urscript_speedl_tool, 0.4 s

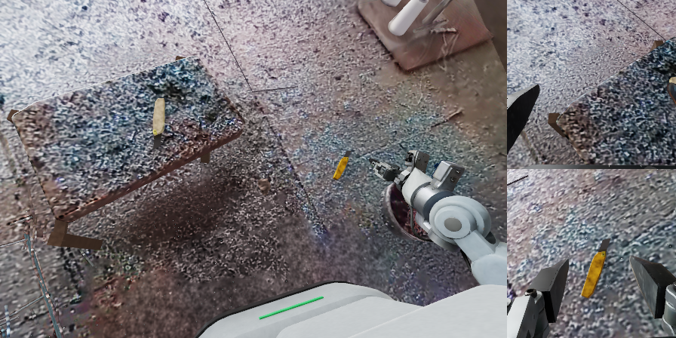R 486 661 275, 2 73 68, 99 10 -14, 54. L -373 344 256, 10 60 79, 99 0 -12, 101. Camera 864, 15 93 33, 99 -16 0

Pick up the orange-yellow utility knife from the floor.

speedl(in_tool([-0.177, -0.063, 0.174, -0.60, -0.24, 0.41]), a=5) # right
rq_move(120) # right
speedl(in_tool([0.000, 0.000, 0.000, 0.00, 0.00, 0.00]), a=5) # left
rq_move(0) # left
